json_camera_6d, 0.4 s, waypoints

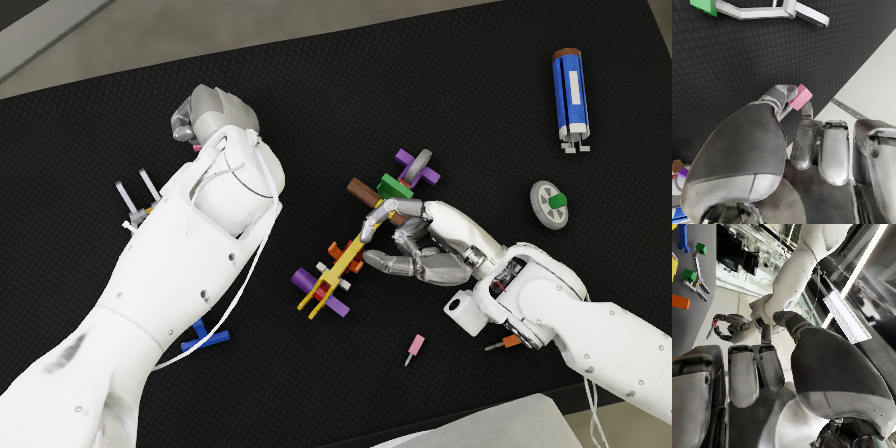R 37 26 773, -98 19 -9, 21 84 -50, 12, tips -39 -86 192, -37 -104 192, -20 -77 100, 0 -78 94, 18 -84 82. L -186 -115 917, -54 11 83, -8 -99 8, 15, tips -41 84 191, -41 109 192, -22 77 101, -3 78 96, 16 84 85. Camera 940, 0 -26 -97
{"right": {"position": [0.037, 0.026, 0.773], "rotation": [0.017, 0.504, 0.863, 0.206, 0.843, -0.497], "gripper": 0.012, "thumb": [-0.039, -0.086, 0.192], "index": [-0.037, -0.104, 0.192], "middle": [-0.020, -0.077, 0.100], "ring": [0.000, -0.078, 0.094], "little": [0.018, -0.084, 0.082]}, "left": {"position": [-0.186, -0.115, 0.917], "rotation": [-0.838, 0.020, -0.545, -0.078, -0.993, 0.084], "gripper": 0.015, "thumb": [-0.041, 0.084, 0.191], "index": [-0.041, 0.109, 0.192], "middle": [-0.022, 0.077, 0.101], "ring": [-0.003, 0.078, 0.096], "little": [0.016, 0.084, 0.085]}}

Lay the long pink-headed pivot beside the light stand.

{"right": {"position": [0.037, 0.026, 0.773], "rotation": [0.017, 0.504, 0.864, 0.206, 0.843, -0.496], "gripper": 0.014, "thumb": [-0.039, -0.087, 0.192], "index": [-0.037, -0.104, 0.192], "middle": [-0.020, -0.077, 0.100], "ring": [0.000, -0.078, 0.094], "little": [0.018, -0.084, 0.082]}, "left": {"position": [-0.186, -0.112, 0.931], "rotation": [-0.840, 0.019, -0.543, -0.075, -0.994, 0.082], "gripper": 0.000, "thumb": [-0.041, 0.084, 0.191], "index": [-0.041, 0.109, 0.192], "middle": [-0.022, 0.077, 0.101], "ring": [-0.003, 0.078, 0.096], "little": [0.016, 0.084, 0.085]}}
